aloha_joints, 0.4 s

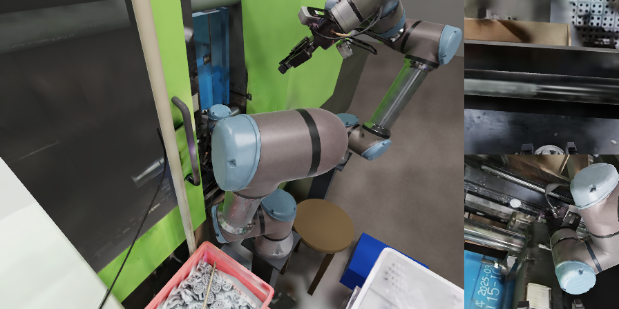R joints 160 -111 93 -106 -121 38, 146 103 519, 65 28 -71, -40 92 0, 38. L joints 51 -110 145 -136 -83 -41, 356 229 67, 22 -2 -97, -5 100 -3, 29. Camera -177 767 780, 47 -60 -64, -79 -62 0
[0.884, -1.913, 2.528, -2.368, -1.449, -0.711, 0.33, 2.800, -1.933, 1.620, -1.848, -2.104, 0.663, 0.43]

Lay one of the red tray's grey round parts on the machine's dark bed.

[0.890, -1.778, 2.585, -2.551, -1.436, -0.701, 0.00, 2.800, -1.933, 1.620, -1.848, -2.104, 0.663, 0.43]
